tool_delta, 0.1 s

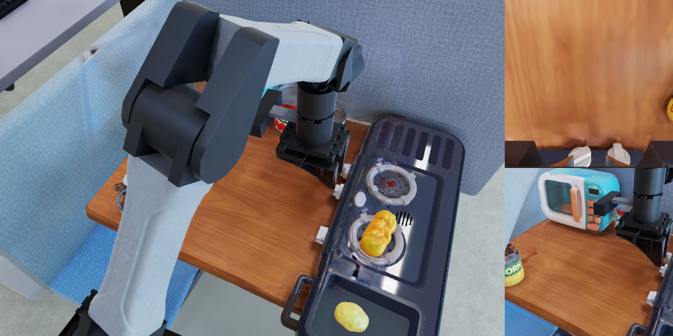R 145 537 399, 7 100 -4, 42 0 91, 37. Camera 577, 0 79 61, 100 0 0

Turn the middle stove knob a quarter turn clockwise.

R500502498498500500501
